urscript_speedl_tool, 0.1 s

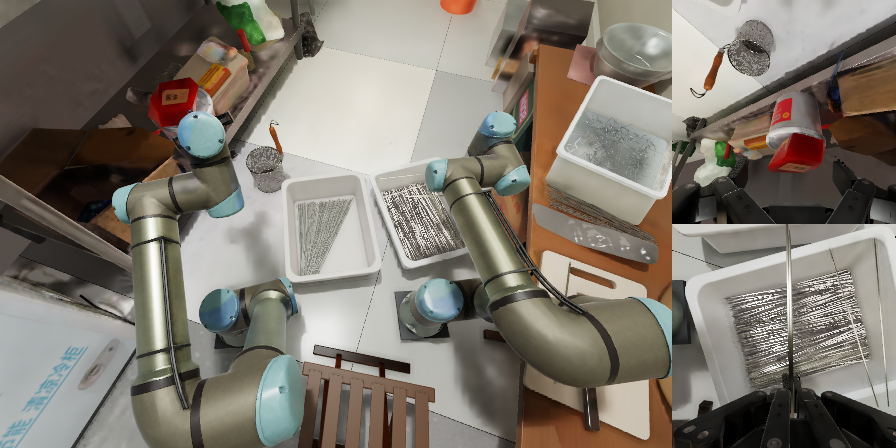R 385 844 536, 0 100 0, 1 0 100, 5. L -346 588 585, -38 63 68, -84 7 -54, 88. Camera 1101, 0 89 46, 100 0 0

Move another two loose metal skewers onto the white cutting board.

speedl(in_tool([-0.126, -0.078, -0.159, 0.02, -0.01, 0.60]), a=5) # right
rq_move(255) # right
speedl(in_tool([0.000, 0.000, 0.000, 0.00, 0.00, 0.00]), a=5) # left
rq_move(0) # left
